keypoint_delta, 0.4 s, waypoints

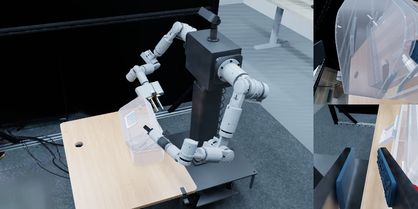R 17 1137 1610, 45 47 -76, -87 2 -50, 24. L -25 1054 1282, -46 21 86, 60 79 13, 93. Camera 1279, 0 56 83, 100 0 0

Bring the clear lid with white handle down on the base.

R498494510496500498504500502 L511529496500493507516471509
